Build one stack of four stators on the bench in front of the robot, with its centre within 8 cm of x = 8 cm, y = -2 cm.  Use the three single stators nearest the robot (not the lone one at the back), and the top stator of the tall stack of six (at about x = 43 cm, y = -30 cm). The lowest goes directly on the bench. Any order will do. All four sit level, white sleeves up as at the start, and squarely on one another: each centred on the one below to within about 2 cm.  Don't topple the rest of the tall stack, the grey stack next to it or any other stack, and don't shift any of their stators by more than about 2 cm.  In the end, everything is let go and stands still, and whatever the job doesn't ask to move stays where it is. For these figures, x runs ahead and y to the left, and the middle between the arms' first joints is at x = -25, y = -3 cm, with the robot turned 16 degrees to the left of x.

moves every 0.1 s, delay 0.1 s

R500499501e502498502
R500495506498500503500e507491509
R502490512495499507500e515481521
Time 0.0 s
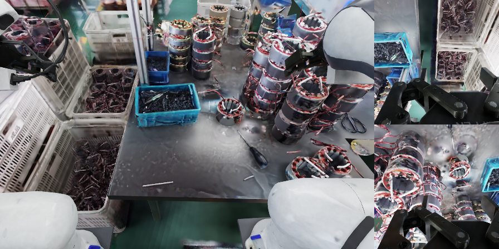C550 R584585369496588547400498495088e579539220 L404587357500589545400504493089e424540209

R505485522492499510500e525468537
R509481533488500513500e532456556
R514481545484501515500e535448575
R521485555481502515500e532444593
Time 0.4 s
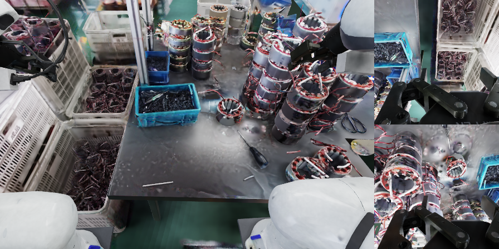C550 R586582372488590542401489495088e584534226 L404587357500589545400504493089e424540209

R529490564478505513500e525445608
R535495570477507509500e514450618
R539499572477508504500e502459624
R539499572478509499500e489470623
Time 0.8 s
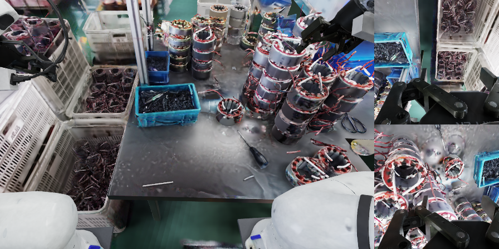C550 R596580387477594526403476502088e593521250 L404587357500589545400504493089e424540209

R537497569480509494500e477481618
R532492564483509490500e468490610
R525486558486508487500e461498598
R517481551488507486500e458505585
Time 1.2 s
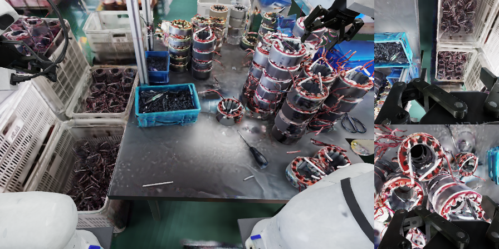C550 R607581404483598510403482514088e590515281 L404587357500589545400504493089e424540209

R510479543491506486500e461509571
R506482534493505489500e467510556
R504486524495504492500e476509540
R502488514497503496500e483506525
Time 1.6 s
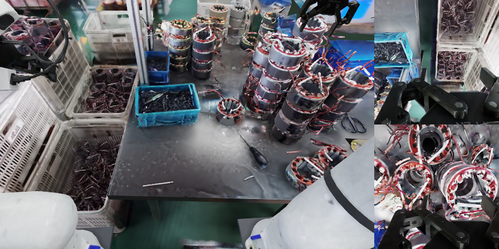C550 R611578416497600502402497519088e580516299 L404587357500589545400504493089e424540209

R500489507
R500492503
R499493501
R498494501
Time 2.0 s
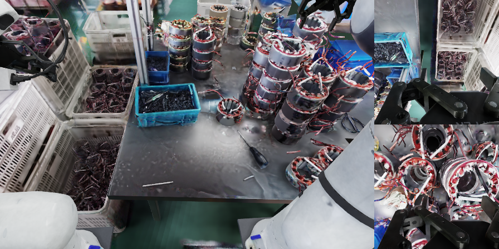C550 R611576419501600500402501520088e577517304 L404587357500589545400504493089e424540209

R497495501
R498496502
R499498502
hold
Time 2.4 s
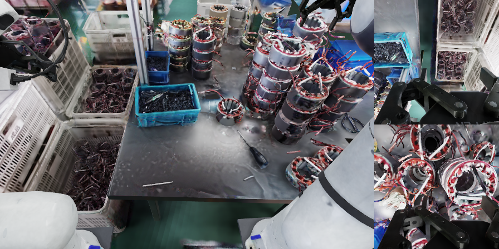C550 R611575418499600500402499521088e577517304 L404587357500589545400504493089e424540209

hold
hold
hold
hold
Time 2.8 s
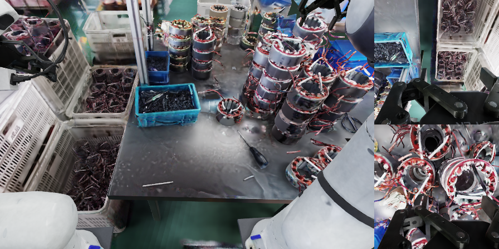C550 R611575419500600499402500522088e576518305 L404587357500589545400504493089e424540209

hold
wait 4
R498507499501499500480
R497514499501498500480
R497525499501498500480
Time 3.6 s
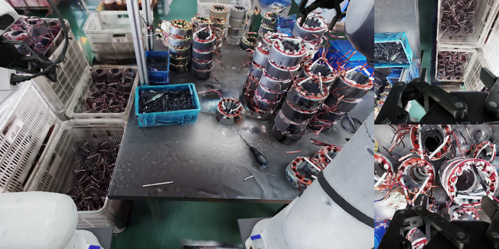C550 R611575419500600499402500522081e576518305 L404587357500589545400504493089e424540209

R498535499501499500495
R499541498
R499543497
R499540497
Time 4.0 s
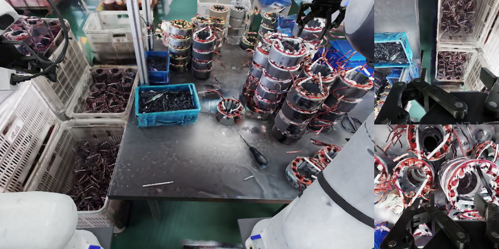C550 R610584419500600499402500521068e576518305 L404587357500589545400504493089e424540209

R499537497
R498532497
R498528498
R498523498
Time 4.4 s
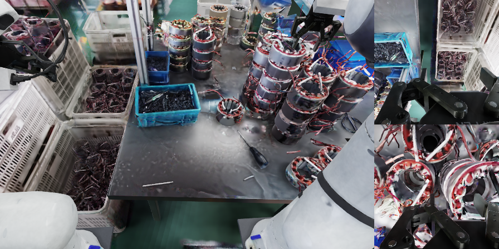C550 R611594419500600498402501522068e576518305 L404587357500589545400504493089e424540209

R498520499
R498516500502498500492
R497513500502498500492
R497510500502499500482
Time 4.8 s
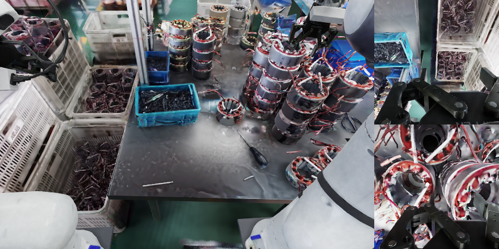C550 R611598419500600499402501522064e576518305 L404587357500589545400504493089e424540209

R497507501502499500489
R497505501502499500480
R497504501502499500489
R497504500502499500480
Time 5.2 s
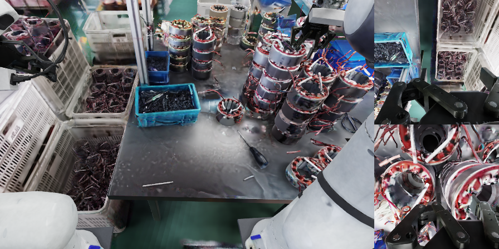C550 R611599419500600499402501521045e576518305 L404587357500589545400504493089e424540209

R497503499502499500489
R497500498501499501478
R498496498501499501487
R500492497501500501470
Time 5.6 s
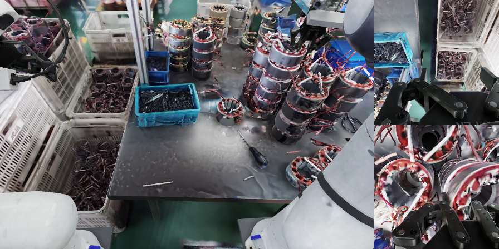C550 R610601419501600500402501521027e575518305 L404587357500589545400504493089e424540209

R500490497501500501475
R500484497501500501475
R500477497501500501475
R499463496501498501490
R498450495501497501490
